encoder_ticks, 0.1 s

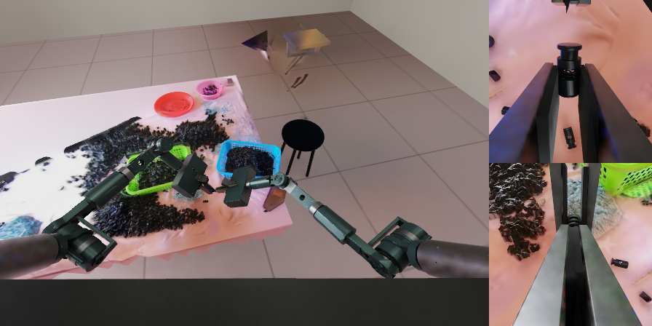R joints -67 96 56 -50 61 43 -74, 533 100 149, 20 77 -61, 97 -25 0, 0. L joints -116 -90 122 -60 -49 76 84, 545 144 127, -14 -57 -81, -97 25 -1, 10. Torso joints 115. Base. Camera 109 1 911, 59 0 -80, 0 -100 0
1285,3140,2680,1475,2747,2543,1201,0,729,1021,3435,1364,1486,2913,3005,10,115,0,0,2048

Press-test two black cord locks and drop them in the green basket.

1273,3110,2670,1414,2738,2564,1242,0,711,1051,3433,1367,1508,2903,3021,3,115,0,0,2048
